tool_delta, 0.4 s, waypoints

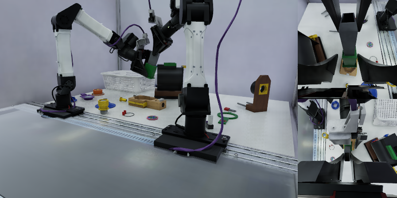R 30 19 1019, -70 62 35, 49 6 87, 21. L 3 116 1037, 81 37 -45, -48 0 -88, 69. Camera 284, 0 23 97, 100 0 0

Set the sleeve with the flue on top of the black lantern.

R500500500500500500480 L506505496498501498496
